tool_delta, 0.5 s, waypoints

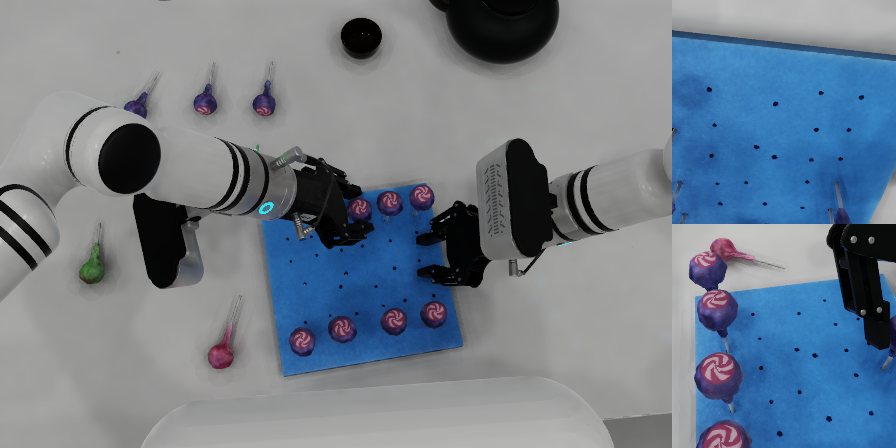R 102 750 223, -59 81 1, 1 -1 100, 31. L 21 701 258, 56 81 16, -28 1 96, 37. Camera 774, 0 94 33, 100 0 0

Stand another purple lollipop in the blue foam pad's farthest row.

R496498501500499500499 L510524451496522550510
